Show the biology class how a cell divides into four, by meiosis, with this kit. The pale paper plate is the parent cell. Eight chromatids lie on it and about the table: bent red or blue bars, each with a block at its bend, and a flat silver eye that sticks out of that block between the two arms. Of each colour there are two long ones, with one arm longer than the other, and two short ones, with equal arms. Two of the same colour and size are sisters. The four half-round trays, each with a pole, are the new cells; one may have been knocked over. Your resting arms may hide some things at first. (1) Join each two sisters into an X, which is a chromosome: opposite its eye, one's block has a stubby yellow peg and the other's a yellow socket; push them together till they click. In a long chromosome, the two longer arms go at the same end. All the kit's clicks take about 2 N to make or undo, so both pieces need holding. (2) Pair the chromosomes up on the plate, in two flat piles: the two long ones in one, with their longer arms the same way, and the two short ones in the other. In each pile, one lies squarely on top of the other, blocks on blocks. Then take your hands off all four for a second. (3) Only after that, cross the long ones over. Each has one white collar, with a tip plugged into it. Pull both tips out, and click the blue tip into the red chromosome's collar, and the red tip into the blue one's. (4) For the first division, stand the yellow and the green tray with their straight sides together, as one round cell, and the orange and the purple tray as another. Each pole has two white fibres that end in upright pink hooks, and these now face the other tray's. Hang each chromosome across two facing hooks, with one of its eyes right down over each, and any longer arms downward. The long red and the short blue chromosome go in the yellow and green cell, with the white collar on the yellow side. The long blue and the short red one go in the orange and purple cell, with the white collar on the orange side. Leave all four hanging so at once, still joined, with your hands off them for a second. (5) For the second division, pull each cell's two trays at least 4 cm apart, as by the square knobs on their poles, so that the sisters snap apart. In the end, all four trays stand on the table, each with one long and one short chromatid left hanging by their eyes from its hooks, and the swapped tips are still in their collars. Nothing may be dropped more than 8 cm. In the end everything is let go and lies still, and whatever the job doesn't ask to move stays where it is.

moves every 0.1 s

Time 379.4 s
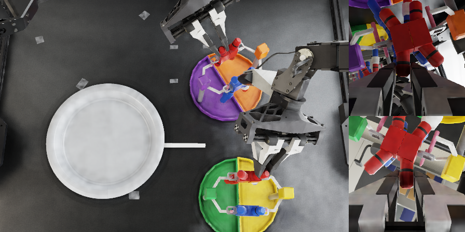C573 R540665271478565427592538507014 L525667330553562442584470545014

L498513498
L498512499
L498513500
L498512500
L499509499
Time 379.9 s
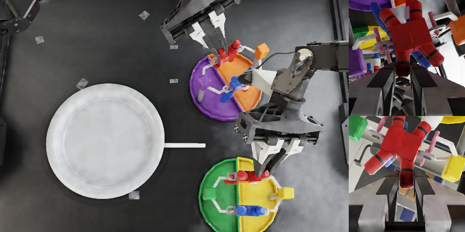C573 R540665271479565427592538507014 L525669330552562441585471545014

L499506499
L499503499
hold
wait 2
R500502500 L500501500500500500514
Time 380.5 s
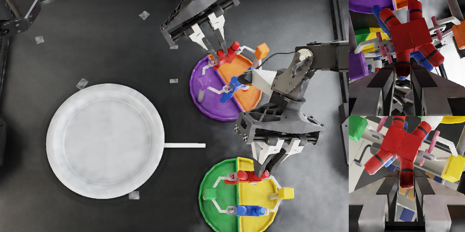C573 R540665271479565427592538507014 L524670330552562441585472545015

R500504500 L500500500500500500511
R499504500 L500500500500500500508
R500505500
R501506499 L495497508
